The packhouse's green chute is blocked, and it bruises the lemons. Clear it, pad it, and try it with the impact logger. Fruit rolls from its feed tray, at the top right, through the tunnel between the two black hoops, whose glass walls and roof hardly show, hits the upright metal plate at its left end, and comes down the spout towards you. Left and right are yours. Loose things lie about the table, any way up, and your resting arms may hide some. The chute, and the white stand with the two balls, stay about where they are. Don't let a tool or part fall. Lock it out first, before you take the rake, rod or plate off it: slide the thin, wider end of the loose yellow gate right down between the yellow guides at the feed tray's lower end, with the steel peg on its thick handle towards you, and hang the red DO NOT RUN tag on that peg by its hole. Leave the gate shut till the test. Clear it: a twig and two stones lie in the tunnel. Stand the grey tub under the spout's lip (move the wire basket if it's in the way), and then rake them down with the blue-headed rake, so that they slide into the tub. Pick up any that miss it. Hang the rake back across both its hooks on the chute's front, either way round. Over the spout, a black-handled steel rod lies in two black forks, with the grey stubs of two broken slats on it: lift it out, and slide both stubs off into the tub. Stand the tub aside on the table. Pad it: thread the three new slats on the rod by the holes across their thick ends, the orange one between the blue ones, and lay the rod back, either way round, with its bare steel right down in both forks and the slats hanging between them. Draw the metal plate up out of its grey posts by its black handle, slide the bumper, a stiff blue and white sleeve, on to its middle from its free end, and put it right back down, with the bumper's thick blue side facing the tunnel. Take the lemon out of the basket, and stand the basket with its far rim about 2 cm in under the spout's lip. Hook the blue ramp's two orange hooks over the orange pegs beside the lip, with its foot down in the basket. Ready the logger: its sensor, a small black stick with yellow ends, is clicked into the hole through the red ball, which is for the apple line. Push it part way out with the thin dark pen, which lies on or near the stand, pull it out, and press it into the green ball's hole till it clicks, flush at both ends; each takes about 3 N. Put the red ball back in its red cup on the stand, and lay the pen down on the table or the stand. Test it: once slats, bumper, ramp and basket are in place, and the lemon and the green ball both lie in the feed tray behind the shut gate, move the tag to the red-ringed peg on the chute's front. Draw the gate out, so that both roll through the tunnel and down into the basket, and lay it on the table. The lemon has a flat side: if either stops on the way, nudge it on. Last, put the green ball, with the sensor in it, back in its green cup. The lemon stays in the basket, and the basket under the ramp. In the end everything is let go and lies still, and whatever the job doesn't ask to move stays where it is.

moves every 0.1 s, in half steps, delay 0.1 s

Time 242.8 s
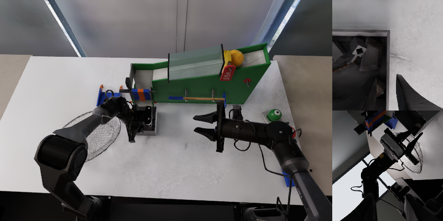C563 R518648316413537531506572431036 L466705328527596500498500400024

L506522494
L506524494
L508524494
L508524494
